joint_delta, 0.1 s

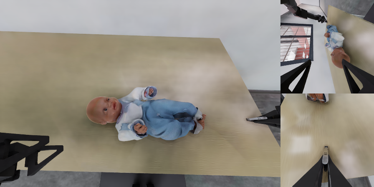R joints 74 114 6 -78 -31 17 -56, 343 -483 13, 13 70 -71, 98 -18 0, 9. L joints 2 -102 -81 129 -61 47 0, 237 233 184, 38 -89 -25, -13 21 -97, 85. Torso joints 100. Base. Camera 217 24 465, 50 -1 -87, -1 -100 1

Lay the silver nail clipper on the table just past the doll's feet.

R466499525492504514506495 L500500500500500500500501 B500500500
